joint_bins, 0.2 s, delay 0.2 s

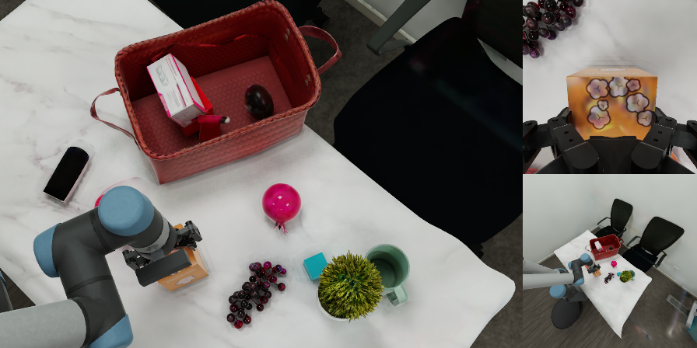R joints -209 -98 143 -141 -95 89, 358 -70 90, 6 -13 -99, -87 47 -11, 73. Camera 240 -377 1399, 25 20 -95, 61 -79 0

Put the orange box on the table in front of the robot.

128 126 127 132 128 128 255
